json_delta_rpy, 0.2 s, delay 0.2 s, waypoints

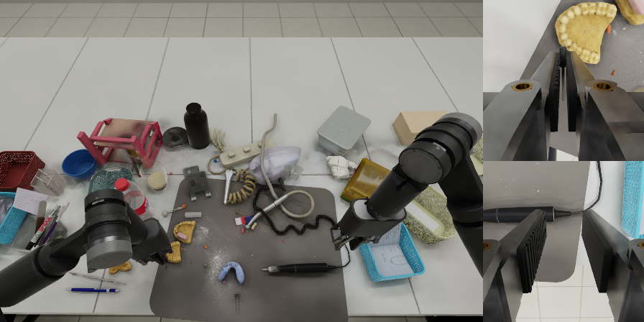R 451 -353 144, 0 -1 -100, 0 -100 1, 27. L 441 90 58, 1 -2 -100, 43 -90 2, 4. Camera 254 -114 771, 57 0 -82, 0 -100 0

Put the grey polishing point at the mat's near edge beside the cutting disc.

{"right": {"position": {"x": -1.0, "y": 0.0, "z": 0.0}, "rotation": {"roll": 0.4, "pitch": -0.1, "yaw": -0.1}, "grip": 0.40}, "left": {"position": {"x": -59.9, "y": -100.1, "z": 0.0}, "rotation": {"roll": -2.5, "pitch": -1.5, "yaw": -18.9}, "grip": 0.00}}
